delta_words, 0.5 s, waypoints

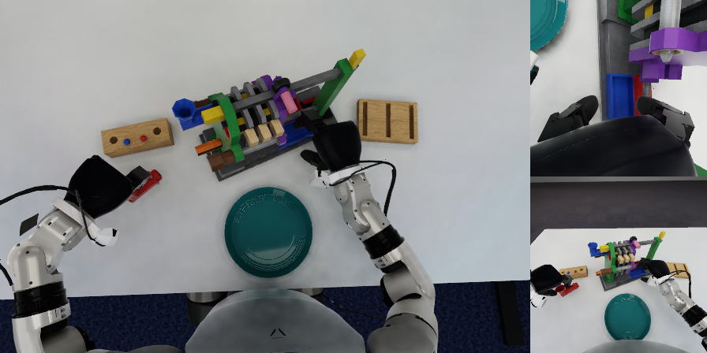R 81 639 207, -55 77 33, -31 -55 77, 47, tips -14 52 126, -16 109 124, -48 41 56. L -253 614 95, -7 99 14, 76 -4 64, 32, tips 9 57 124, 11 97 131, 47 35 55. Camera 692, 1 98 20, 100 -1 0

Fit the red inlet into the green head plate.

R right 0 tipaway 0 open 3t500500500i500500500 L left 2 up 7 away 2 tipaway 1 close 19i500501500
